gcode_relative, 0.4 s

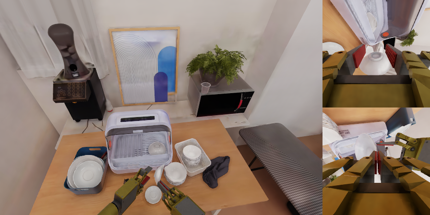R 349 -1 176, 73 67 -13, -58 71 39, 2. L 401 61 175, 77 -48 -41, 36 -21 91, 48. Base. Camera 58 0 887, 76 0 -65, 0 -100 0

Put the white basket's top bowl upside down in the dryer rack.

T1 G91 G1 X0.0 Y0.0 Z0.0 A0.0 B0.0 C0.0 S0.0
T2 G91 G1 X2.7 Y-24.1 Z-5.8 A0.2 B0.6 C-1.9 S48.3
